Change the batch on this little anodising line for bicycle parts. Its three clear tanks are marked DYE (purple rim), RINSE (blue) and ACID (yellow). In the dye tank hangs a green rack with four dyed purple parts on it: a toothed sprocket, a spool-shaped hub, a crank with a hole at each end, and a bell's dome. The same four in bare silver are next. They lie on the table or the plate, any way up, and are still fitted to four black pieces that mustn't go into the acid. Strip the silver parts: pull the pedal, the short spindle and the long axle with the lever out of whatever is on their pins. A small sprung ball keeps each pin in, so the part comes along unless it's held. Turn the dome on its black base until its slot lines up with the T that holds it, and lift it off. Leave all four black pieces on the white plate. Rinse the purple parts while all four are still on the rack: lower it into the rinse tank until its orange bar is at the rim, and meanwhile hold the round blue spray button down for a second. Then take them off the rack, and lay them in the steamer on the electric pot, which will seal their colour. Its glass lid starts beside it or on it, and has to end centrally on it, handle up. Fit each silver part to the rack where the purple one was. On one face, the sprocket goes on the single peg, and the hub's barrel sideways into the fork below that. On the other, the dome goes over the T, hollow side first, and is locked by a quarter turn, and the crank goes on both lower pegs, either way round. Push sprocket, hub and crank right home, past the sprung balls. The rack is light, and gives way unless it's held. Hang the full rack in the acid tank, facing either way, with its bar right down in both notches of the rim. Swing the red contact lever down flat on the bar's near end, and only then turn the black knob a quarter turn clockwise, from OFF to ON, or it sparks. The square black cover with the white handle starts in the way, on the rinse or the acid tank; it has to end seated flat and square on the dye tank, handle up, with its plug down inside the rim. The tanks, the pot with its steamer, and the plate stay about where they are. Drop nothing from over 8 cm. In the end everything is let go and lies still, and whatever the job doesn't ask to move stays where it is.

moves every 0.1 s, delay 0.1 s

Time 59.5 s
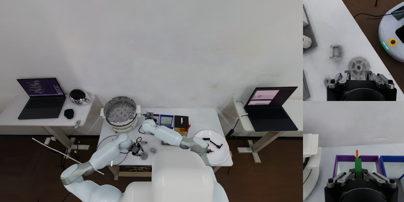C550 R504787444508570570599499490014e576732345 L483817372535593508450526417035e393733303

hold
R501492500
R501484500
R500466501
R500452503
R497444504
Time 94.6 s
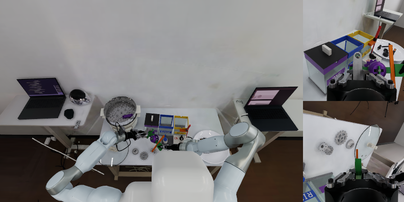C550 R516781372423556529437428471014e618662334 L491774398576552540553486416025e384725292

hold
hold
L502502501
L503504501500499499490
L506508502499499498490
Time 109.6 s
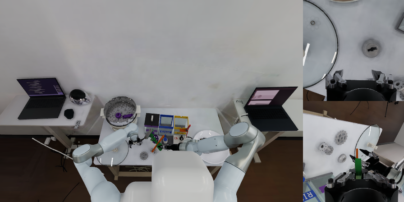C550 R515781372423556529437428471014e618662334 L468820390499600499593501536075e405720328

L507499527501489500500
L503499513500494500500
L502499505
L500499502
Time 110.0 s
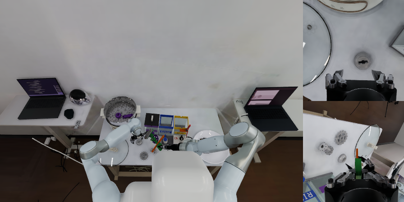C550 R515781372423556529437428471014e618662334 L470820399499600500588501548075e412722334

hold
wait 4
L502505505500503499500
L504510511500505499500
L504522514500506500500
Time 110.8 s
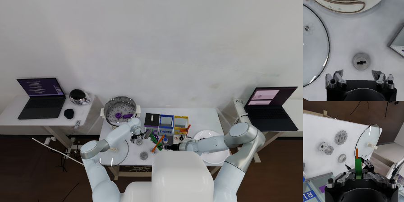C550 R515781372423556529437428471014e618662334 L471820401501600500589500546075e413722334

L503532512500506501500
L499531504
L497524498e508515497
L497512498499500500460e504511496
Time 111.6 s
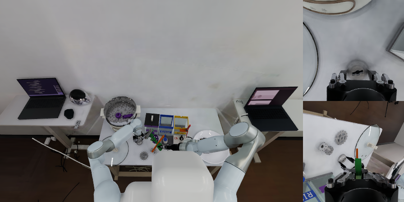C550 R515781372423556529437428471014e618662334 L473832405500600500591500541054e420728336

L499501499500500500460
L499501499
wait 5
L500492499
L500483499
L499462497502501495490
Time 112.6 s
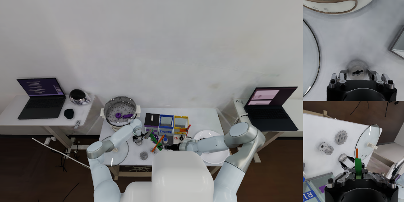C550 R515781372423556529437428471014e618662334 L472831404500600500591500541054e419728335

L498444496505501491490
L492436489509501485490
L495434481512501479490e438484443
L500437477512501479490e446488439
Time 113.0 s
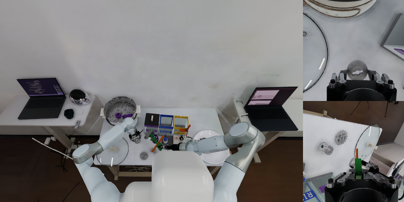C550 R515781372423556529437428471014e618662334 L469811400516599507590483541054e402720325

L513441475511502479490
L529444477510503480490
L533447478509502482490
L545449479509502483490
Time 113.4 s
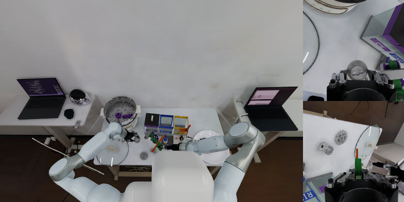C550 R515781372423556529437428471014e618662334 L474789391543588520581453535054e385715305

L547450480509501484490e491500477
L548462484508502486490e498508487
L545474488506502488490
L532493496503501493490
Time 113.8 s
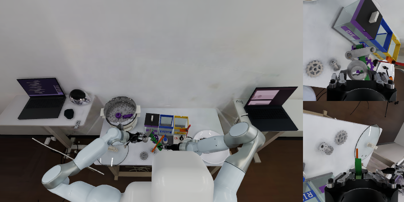C550 R515781372423556529437428471014e618662334 L491773385560575529569433528054e382715297

L522503501502501497490
L510504503
L504501501
L501499502e502505500
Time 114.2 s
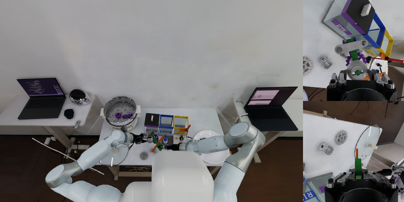C550 R515781372423556529437428471014e618662334 L498773384564571529566430526054e384718299

L501498502e502505500
L501497502
L501497502
L501498501
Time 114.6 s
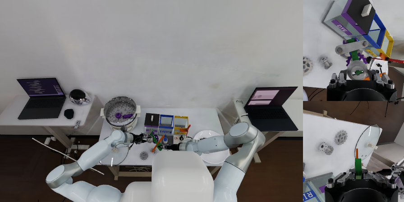C550 R515781372423556529437428471014e618662334 L498773384564571530566430526054e384719298

hold
hold
hold
hold
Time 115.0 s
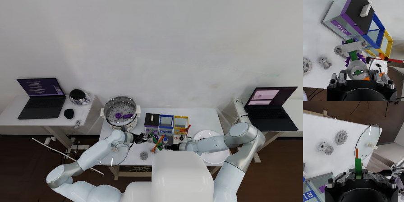C550 R515781372423556529437428471014e618662334 L498773385564571530566430526054e384719299

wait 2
L501502501499501500490
L502504503498501500490
L504507505
L507509505499501501490
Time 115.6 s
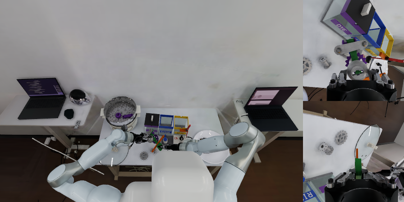C550 R515781372423556529437428471014e618662334 L499774385564571528566430526054e385720300

L508511504
L508510505e509514505
L508510505e509515503
L509510504
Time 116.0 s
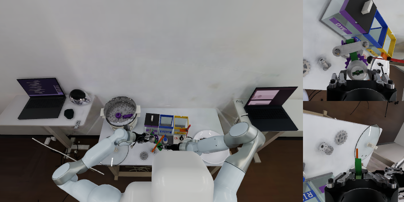C550 R516781372423556529437428471014e618662334 L502778387564572527567431526054e388724303

L506508503
L504506502
L502503500
L501502500
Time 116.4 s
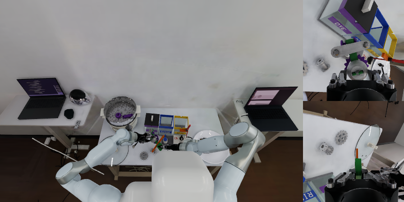C550 R516781372423557529436428471014e618662334 L504780388564572527567431526054e390727304

L501502499
L501502499
L501502499
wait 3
L500501499505505502490
L500501499510511504490
L500500499518521508490
L500500499524529512490
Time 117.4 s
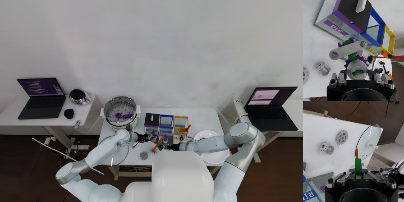C550 R516782372423557529436429471014e618662334 L505780388564572528572432510054e390726304

L499500499526532513490
L499500499527532513490
L498500499527532513490
L497500499528532514490
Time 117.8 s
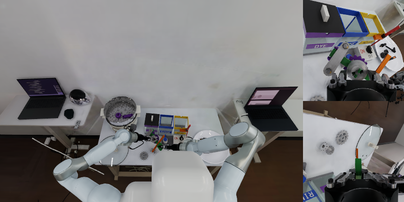C550 R516782372423557529436429471014e618662334 L505780388564572527573453451054e388719307

L497500500527531513490
L498499500527531513490
L498499501520523510490e499479508
L498499502513515506490e499480508
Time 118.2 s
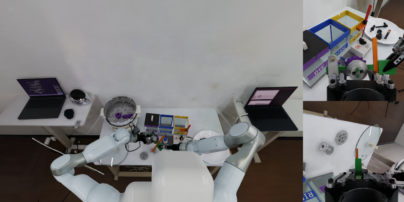C550 R516782372423557529436428471014e618662334 L505780388564572527550489414054e387711310

L498499501506507503519
L498499501502502501519
L499499501501500501517
R505504503 L499498502501500500505
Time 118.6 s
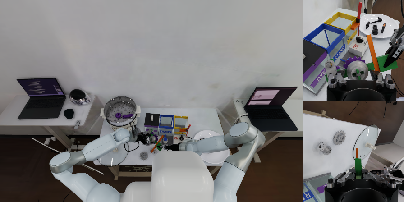C550 R514780371422556528438428470014e618662334 L505780387564572527538501407069e387706312

R505504503 L499498502
R504503502 L499498502
R502502501 L498498502
L498499502
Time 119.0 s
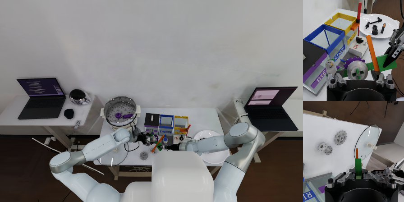C550 R515781372423556529437428471014e618662334 L505780387564572527537501407071e387706312

hold
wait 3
R503499501495503504490 L494492498
R505498502490506507490 L488484495
R510495504480511515490 L477467489
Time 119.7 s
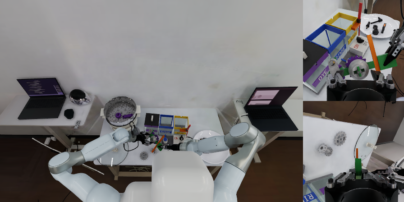C550 R516781372422556528438425476014e619664333 L503778387564572527538501407071e385705310

R512491506473515522490 L469455484
R517492510470519524490 L466450484
R518493510470519523490 L469452484
R517492508470518523490e528531480 L498476489504498493505
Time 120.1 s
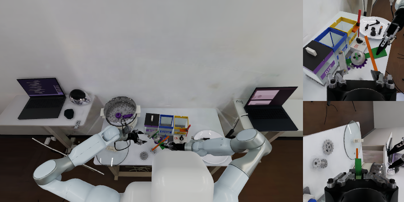C550 R521778373413542527463409520014e629672328 L490762382563572527538501407071e379698298

R516492508470518524490e526531480 L526499496507496487505
R517492508470519524490 L549525491506496484510
R517493507469519524490 L557534493506495483507
R516493505469518524490 L562539490506496482510
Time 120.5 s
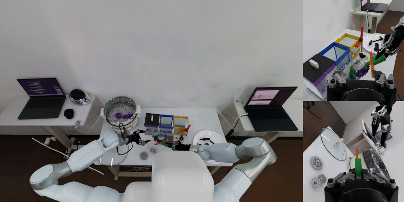C550 R527775376410524536504422562014e637682321 L501760383573555540545505411079e378700294

R516493504469517524490e516520481 L560539491506496482507
R516494503469517524490e518521477 L544533492503497487507
R516490504470518525490 L530526494502498492500
R514489503470517525490 L514512499501499496500
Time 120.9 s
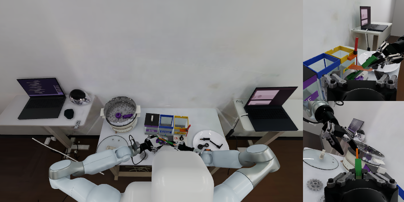C550 R534772380415513551544463582014e642689315 L521771381581534548550502413088e384713304

R513490502470516525490e517514472 L505508497
R514489502470517525490e519515466 L500502500
R516487504470518525490
R515487504471518525490
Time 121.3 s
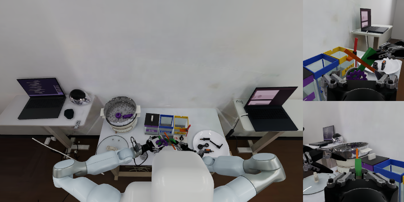C550 R541771382426512566567519572014e647693305 L523774381581533548550502414089e386716305

R514486504472517525490e514509464
R509487502480512519490e512510467
R509487502487509513490
R504492501494505506490
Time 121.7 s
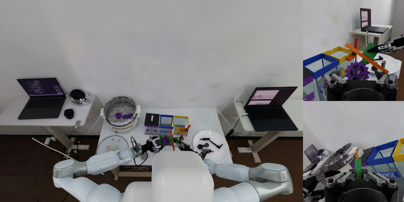C550 R546769384437518575568560543014e652696295 L523774381581533548550501414089e386716306

R499492500500501503490
R498493500
R498494500
R499494501
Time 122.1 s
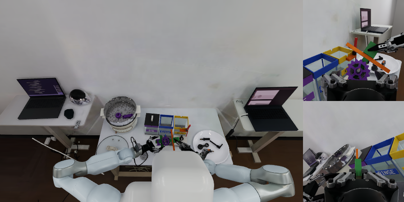C550 R547768384438519576567563539014e652696293 L523774381581533548550501414089e386716306

R499494501
R499495500
R499497500
R499498500
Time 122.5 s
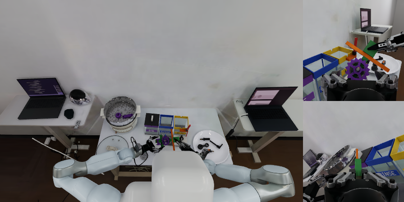C550 R547767384438518576567564539014e652696292 L523774381581533548550501414089e386716306

hold
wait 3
L503503501499499500500
L507506503498498500500
L514510507
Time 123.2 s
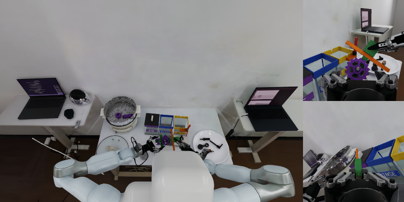C550 R547767384438518576566564539014e652696292 L524774381581533548551500414089e387717307

L518511510499499500500
L514509510
L509507507
L503504505500499500460
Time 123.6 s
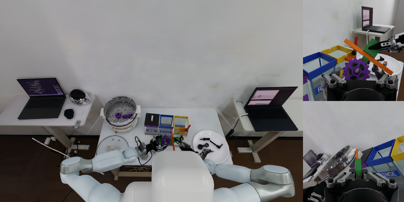C550 R547767384438517576566564539014e652696292 L530778384581533549552499415089e391721311

L500502501499499500460
L499500501500500500460
L499500500500500500460
L499500500500500501460
